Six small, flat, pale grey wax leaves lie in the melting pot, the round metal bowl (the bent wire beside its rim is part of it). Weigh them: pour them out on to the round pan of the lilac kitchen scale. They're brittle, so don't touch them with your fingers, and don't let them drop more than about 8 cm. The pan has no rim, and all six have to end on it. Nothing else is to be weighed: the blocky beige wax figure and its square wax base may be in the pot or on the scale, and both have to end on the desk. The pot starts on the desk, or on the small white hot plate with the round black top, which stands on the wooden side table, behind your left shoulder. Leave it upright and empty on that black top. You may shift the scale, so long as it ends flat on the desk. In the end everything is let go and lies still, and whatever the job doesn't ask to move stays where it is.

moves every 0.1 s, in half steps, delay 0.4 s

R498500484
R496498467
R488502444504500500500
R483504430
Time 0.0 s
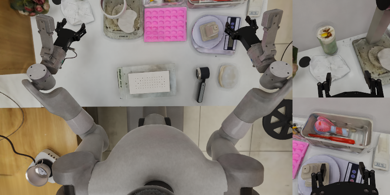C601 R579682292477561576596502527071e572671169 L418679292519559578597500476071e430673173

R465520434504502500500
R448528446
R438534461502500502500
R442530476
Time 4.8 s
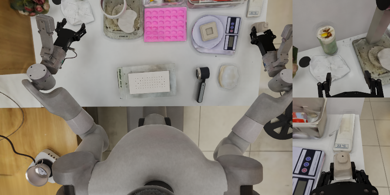C601 R612704289491556582599500510035e580668164 L418679292519559578597500476071e430673173

R500496502
R500496502
R500496502
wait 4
R500508500
R500514500
R500520498
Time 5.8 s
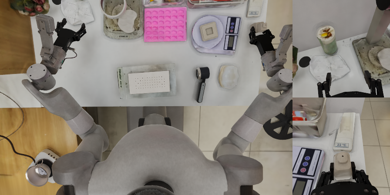C601 R612705290491556582599500510035e580668164 L418679292519559578597500476071e430673173

R500520498
R500514500500500500528
R500508500500500500528
R500504498500500500524
R500506498498500500507
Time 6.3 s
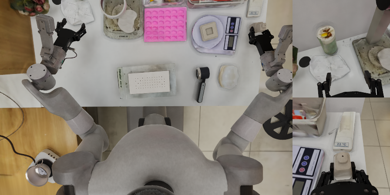C601 R612707290491556583599500510035e580668164 L418679292519559578597500476071e430673173

R500506496
R500504498
hold
hold
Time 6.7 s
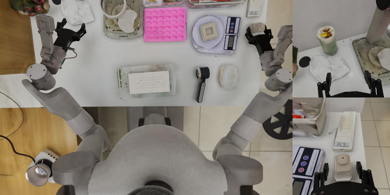C601 R612707290491555583599500510061e579668164 L418679292519559578597500476071e430673173

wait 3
R502490480
R504480462
R502466444
R497462435
R469464454496496500495
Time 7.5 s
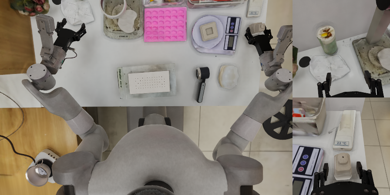C601 R612708289491556582599500510061e579668163 L418679292519559578597500476071e430673173

R442468476494494499495
R402460497492490497487
R377460507488488497489
R364462515488484499485
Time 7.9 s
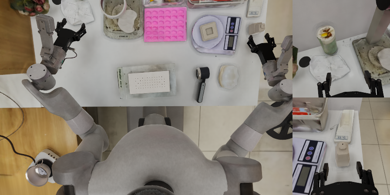C601 R612701279491557582599500511060e578667155 L418679292519559578597500476071e430673173

R367470520490484499490
R389476522492486497489
R407482520494490497494
R438486517496494500494
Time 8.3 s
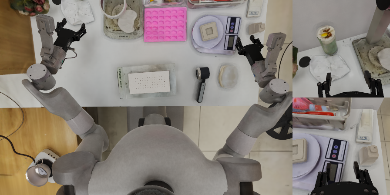C601 R592695278487564576599500517047e577667153 L418679292519559578597500476071e430673173

R456488513500494502500
R481490508
R494494503
R498496502
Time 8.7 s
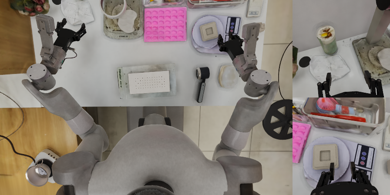C601 R571693281482569570597500525035e576668158 L418679292519559578597500476071e430673173

R498496502
R498496502
R500496502
R500496502
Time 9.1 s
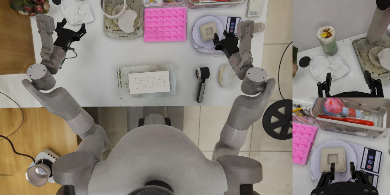C601 R568692282480569569596500527032e576669160 L418679292519559578597500476071e430673173

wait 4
R496516514498500500500
R491532527
R490548533496498500500
R491554531
R496546522
R497538512
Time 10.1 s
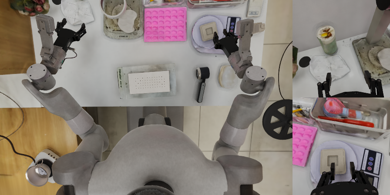C601 R567693284481569569596500527032e575669161 L418679292519559578597500476071e430673173

R500522504498500500468
R500510500498500500468
R502504498500500498480
R502504498500500498483
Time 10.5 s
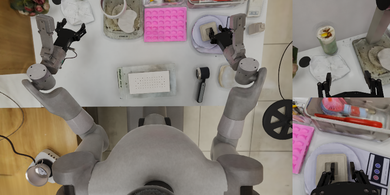C601 R566702289480570568596500528032e574670166 L418679292519559578597500476071e430673173

R500504498498500500483
R500504498498500500483
R500504498
hold
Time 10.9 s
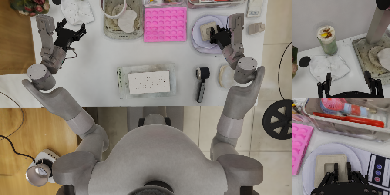C601 R565703290480570568596500528018e573671166 L418679292519559578597500476071e430673173

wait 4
R500484498
R500466498
R514456498502504500490
R528454497504506500490
R560474482504510500490
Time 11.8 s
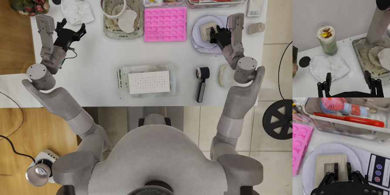C601 R565703289480571568596500528018e574671166 L418679292519559578597500476071e430673173

R586490471504514498490
R611502458502518498490
R622502451502520500490
R632504448500522500490
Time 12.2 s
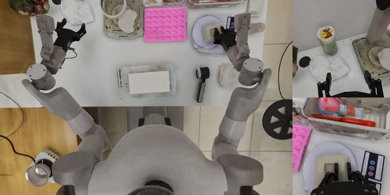C601 R570698287482571568597501525018e575670165 L418679292519559578597500476071e430673173

R630506448500522500490
R618504454500520498490
R603506461500516500490
R571516474502512500490
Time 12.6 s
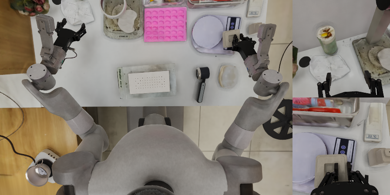C601 R592699279491571570599500512018e577668157 L418679292519559578597500476071e430673173

R552528482502508498490e488504499
R521542492
R506546501
R497536506
